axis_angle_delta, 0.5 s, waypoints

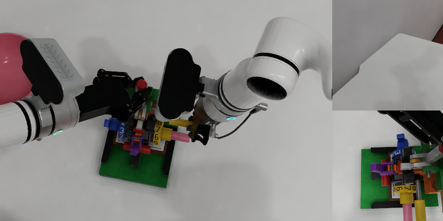R 357 -60 135, 8 24 -97, 96 -28 1, 11. L 405 24 204, 36 -74 -56, -87 -49 8, 18. Camera 102 9 1035, 30 -3 -95, -9 -100 0

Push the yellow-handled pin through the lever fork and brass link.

right position: 0.3 1.3 -0.1; rotation: 0.58 0.60 -0.54 0.2; gripper: 0.0
left position: 0.0 0.0 0.0; rotation: 0.21 0.96 -0.19 0.1; gripper: 0.0
